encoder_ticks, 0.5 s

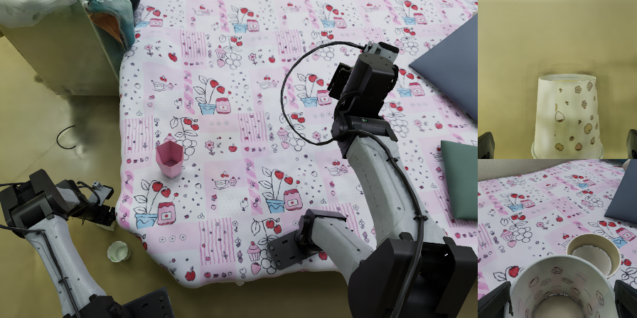R joints -28 59 39 -1 22 5, 277 -450 691, 58 -74 -35, -77 -64 6, 71. L joints 16 184 103 -5 6 54, 393 323 89, 11 -9 -99, -62 -79 0, 92. Camera 5 19 1161, 35 -23 -91, -39 -92 8
1728,2719,2487,2034,2297,2104,71,2232,4136,3219,1994,2122,2661,92

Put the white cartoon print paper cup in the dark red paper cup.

1581,2875,2597,2098,2143,2025,69,2221,4272,3393,1943,2117,2657,92
